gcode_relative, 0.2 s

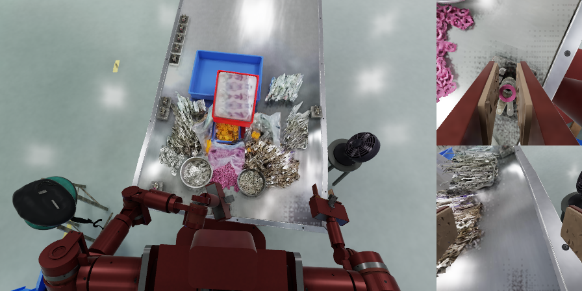R 330 -424 81, 91 -2 -41, -16 -93 -32, 74. L 256 -15 75, 12 -32 -94, -94 -34 -1, 10. Camera 79 4 1167, 37 3 -93, 5 -100 -1

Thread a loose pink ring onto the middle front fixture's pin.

T2 G91 G1 X0.8 Y-0.1 Z-0.1 A0.0 B0.0 C0.0 S0.0
